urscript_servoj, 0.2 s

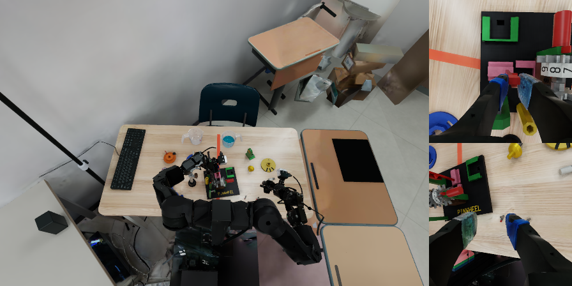R joints -47 47 31 120 79 -1 -48, 215 -236 210, 57 33 -75, -1 -91 -41, 28. L joints -50 -26 73 71 -45 -33 42, 318 2 122, 10 -50 -86, -98 -19 -1, 10. Camera -172 31 1268, 50 0 -87, 3 -100 2
servoj([-0.8256, 0.8171, 0.5451, 2.0910, 1.3715, -0.0165, -0.8300]) # right
rq_move(176) # right
servoj([-0.8763, -0.4452, 1.2796, 1.2479, -0.7915, -0.5831, 0.7406]) # left
rq_move(228) # left

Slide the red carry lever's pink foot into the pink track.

rq_move(174) # right
servoj([-0.8637, -0.4570, 1.2801, 1.2806, -0.8011, -0.5677, 0.7550]) # left
rq_move(255) # left
